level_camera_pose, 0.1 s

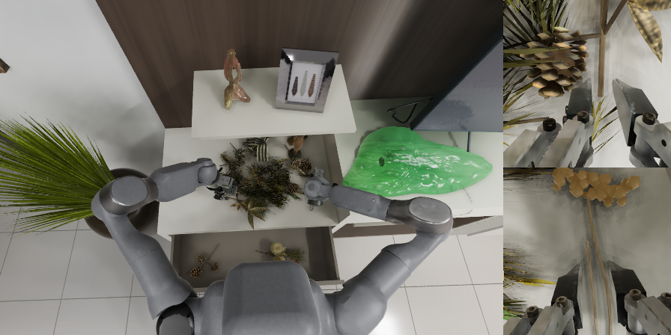R 280 1240 410, 15 96 25, 97 -10 -21, 24. L -116 1232 394, 23 97 -2, -26 4 -96, 19. Camera 1258, -1 91 40, 100 1 0
R570810352515596525597490479024 L471808349523597498474504404019

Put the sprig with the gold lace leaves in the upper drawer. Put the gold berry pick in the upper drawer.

R570811353515595526597490479024 L471810349523597498474504404018
